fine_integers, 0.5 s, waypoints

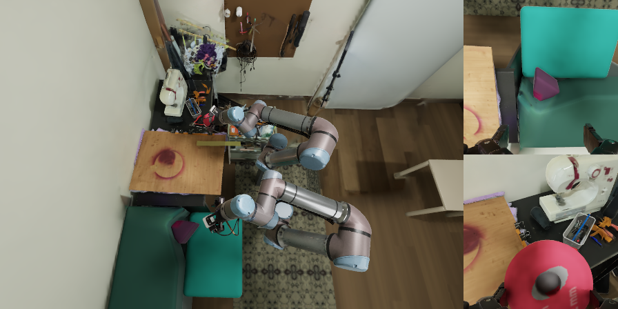R 427 -306 270, 51 -30 -80, -48 -88 3, 85. L 374 281 404, 44 4 -90, -3 100 3, 87. Camera 284 394 1450, 1 -38 -93, -100 -2 0
42716,-30627,26963,27432,-6830,8911,8547,37420,28132,40449,-256,26888,477,8716

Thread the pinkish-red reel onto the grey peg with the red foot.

44858,-34697,29000,26751,-7442,9367,4563,37409,28137,40457,-252,26880,471,8760
